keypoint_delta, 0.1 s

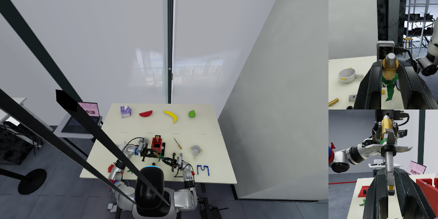R -25 831 302, -90 -40 19, 22 -2 98, 10. L -74 766 313, 97 -10 -21, -21 1 -98, 17. Camera 1005, -2 74 67, 100 3 0

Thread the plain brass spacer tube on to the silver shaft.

R500500500502499510498500491 L505506498501500506498500497
